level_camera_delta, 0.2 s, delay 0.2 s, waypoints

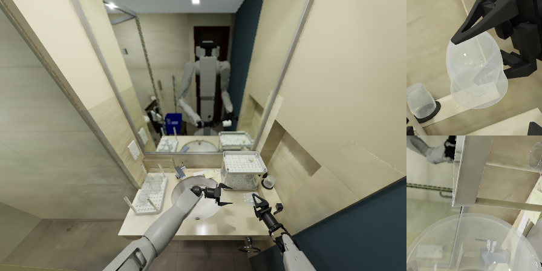R 297 708 301, -31 11 95, 19 98 -5, 71. L 162 704 317, 99 1 -12, -11 35 -93, 75. Base. Camera 983, 0 61 79, 100 0 0

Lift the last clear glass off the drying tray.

R510528518498500474486 L430518524506505527501 B499500500
